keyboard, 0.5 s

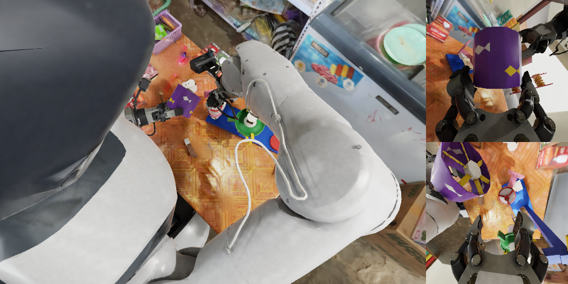R 17 660 325, -27 95 15, 80 13 59, 71. L -102 701 320, 96 4 27, 18 -83 -53, 97. Camera 925, 1 96 28, 100 -1 0

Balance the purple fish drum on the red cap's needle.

R> a29 r28 s7 k7 e8 j16 z47 L> d4 r7 w9 i19 e1 l4 x5
